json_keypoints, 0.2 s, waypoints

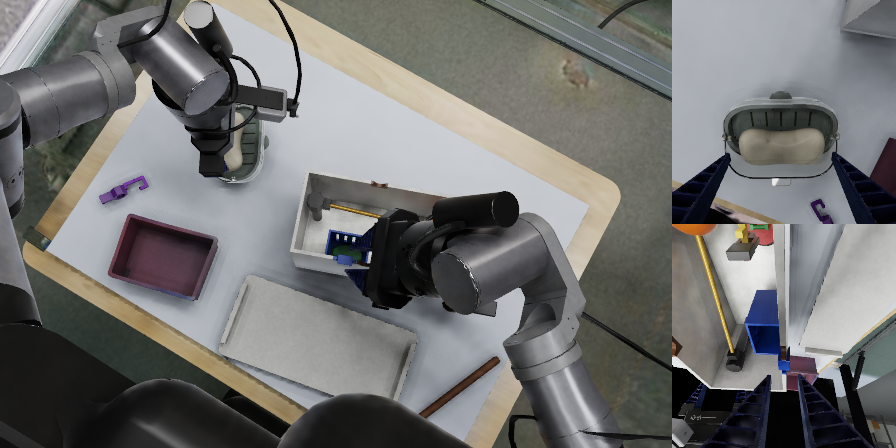R 284 95 172, -10 44 -89, -94 -34 -6, 28. L 368 362 77, 6 -11 -99, -88 -48 0, 103. Camera 149 44 1125, 17 10 -98, 50 -86 0
{"right": {"points": [296.5, 42.3, 279.3, 307.0, 102.9, 173.4, 261.7, 86.3, 170.5]}, "left": {"points": [361.0, 375.7, 196.5, 314.3, 332.8, 77.5, 421.9, 392.1, 77.3]}}

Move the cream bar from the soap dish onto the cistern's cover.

{"right": {"points": [295.7, 46.8, 267.4, 306.9, 107.4, 161.5, 260.3, 90.4, 158.5]}, "left": {"points": [360.0, 377.2, 187.7, 313.1, 334.7, 68.5, 421.1, 394.1, 68.6]}}
